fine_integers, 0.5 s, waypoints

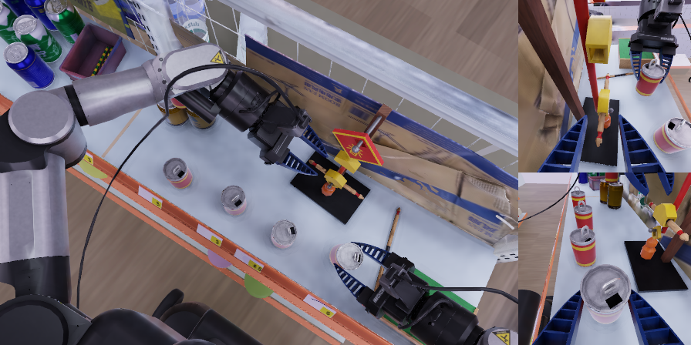R 341 -121 72, 16 88 -44, 99 -16 4, 52. L 458 31 146, 0 -89 -45, -100 0 1, 39. Camera 201 4 843, 25 15 -96, 52 -85 0
34133,-12088,7165,-16747,-14590,-10822,5164,45802,3061,14553,15471,-15362,9504,3874

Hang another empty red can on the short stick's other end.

37853,-11804,7746,-17928,-12236,-13457,4072,45800,3069,14532,15464,-15357,9495,3996
